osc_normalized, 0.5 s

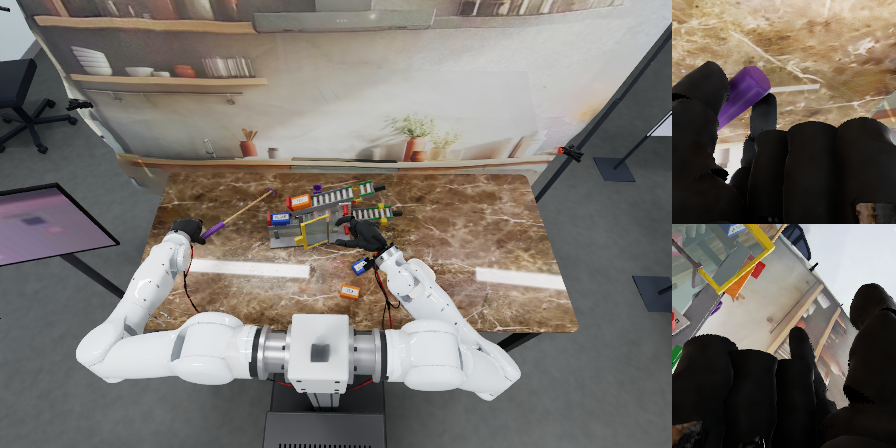R 393 -31 302, -3 100 4, -100 -3 -3, 44, tips -2 -113 212, 8 -173 198, -24 -127 100, -12 -128 91, 9 -120 81. L 472 473 119, 18 -29 -94, 86 50 1, 22, tips -27 121 204, -8 140 184, -28 125 101, -16 123 93, 2 118 87. Camera -164 -33 1264, 53 1 -85, 3 -100 0

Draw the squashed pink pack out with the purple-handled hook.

[0.005, -0.079, 0.251, 0.157, -0.028, 0.016, 0.12, 0.000, 0.000, 0.000, 0.000, 0.000, 0.000, 0.000, 0.000, 0.000, 0.000, 0.000, 0.000, 0.000, 0.000, 0.000, 0.000, -0.336, 0.149, -0.142, -0.120, 0.022, 1.00, 0.000, 0.000, 0.000, 0.000, 0.000, 0.000, 0.000, 0.000, 0.000, 0.000, 0.000, 0.000, 0.000, 0.000, 0.000]
